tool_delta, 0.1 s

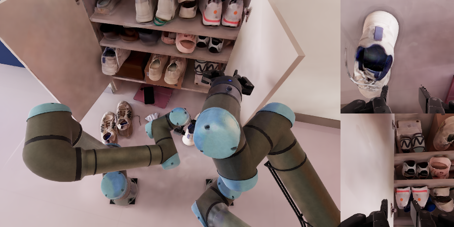R 179 378 383, 33 37 87, -94 0 35, 35. L 93 864 500, 18 87 46, -92 -1 39, 45. Camera 1063, 0 85 53, 100 0 0

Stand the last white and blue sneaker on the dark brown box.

R500500500500500500499 L515478542500499501501
